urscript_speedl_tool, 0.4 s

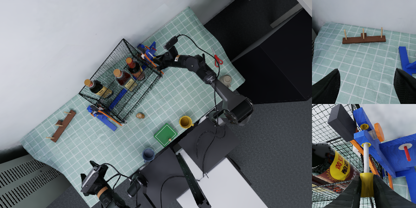R 0 853 255, -72 65 25, 61 42 68, 15. L -305 785 -263, -69 56 45, 58 5 81, 60. Camera 1085, 0 100 4, 100 0 0

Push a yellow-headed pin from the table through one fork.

speedl(in_tool([0.001, 0.003, -0.003, 0.05, -0.03, -0.03]), a=5) # right
rq_move(228) # right
speedl(in_tool([0.000, 0.000, 0.000, 0.00, 0.00, 0.00]), a=5) # left
rq_move(102) # left
